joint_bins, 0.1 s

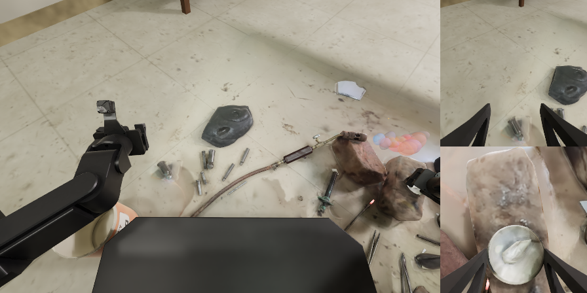R joints -18 49 40 -31 -85 -5 25, 434 -655 100, 31 -26 -91, -66 -75 -1, 64. L joints 9 -44 -47 116 41 55 -24, 520 269 329, 86 7 -50, 9 -100 1, 58. Torso joints 329. Base. Camera 219 27 765, 49 1 -87, 1 -100 -1

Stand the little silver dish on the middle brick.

128 128 128 128 128 128 128 144 128 128 128 128 128 128 128 151 128 128 128 128
